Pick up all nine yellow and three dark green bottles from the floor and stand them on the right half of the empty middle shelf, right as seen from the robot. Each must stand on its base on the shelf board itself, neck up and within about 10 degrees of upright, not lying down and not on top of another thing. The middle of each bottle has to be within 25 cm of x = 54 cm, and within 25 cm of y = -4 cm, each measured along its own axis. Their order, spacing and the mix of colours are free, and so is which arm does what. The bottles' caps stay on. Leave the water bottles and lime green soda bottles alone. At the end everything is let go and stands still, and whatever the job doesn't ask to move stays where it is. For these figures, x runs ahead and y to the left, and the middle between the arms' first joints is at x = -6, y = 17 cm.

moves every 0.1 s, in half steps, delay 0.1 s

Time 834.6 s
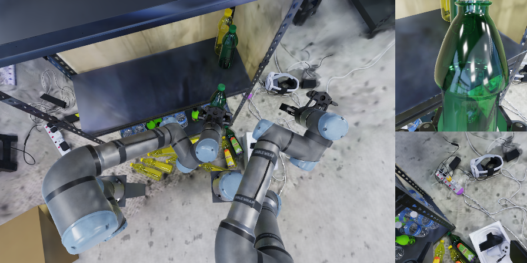C575 R607712327507587549591514462087 L524721337518562576598499478063

L429348652548488490490
L426378672548488492490
L429420691546488494490
L433456704543488495490
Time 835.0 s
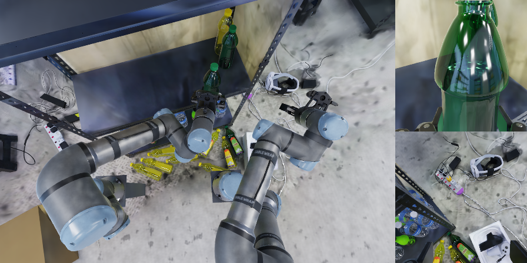C575 R607712327507587549591514462087 L517703354517546587598499482063

L443486703537490496490
L456506699531492497490
L469514681523494498490
L482518665516496499490
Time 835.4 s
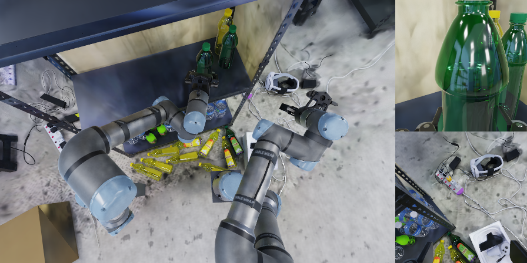C575 R607712327507587549591514462087 L511700378514532594599500486063

L493514639510498500490
L500508618506498499490
L502502582
L501498553
